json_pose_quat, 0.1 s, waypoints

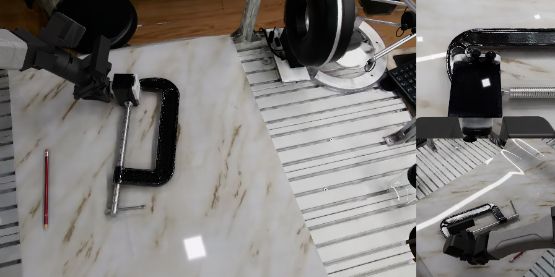R 415 255 13, 68 -17 -72, -27 -96 -3, 12. Camera 482 -291 819, 17 42 -89, 96 -25 7
{"arm": {"position": [0.415, 0.255, 0.013], "rotation": [0.039, 0.917, -0.131, 0.374], "gripper": 0.012}}

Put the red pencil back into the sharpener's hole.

{"arm": {"position": [0.405, 0.235, 0.024], "rotation": [0.063, 0.926, -0.124, 0.351], "gripper": 0.015}}
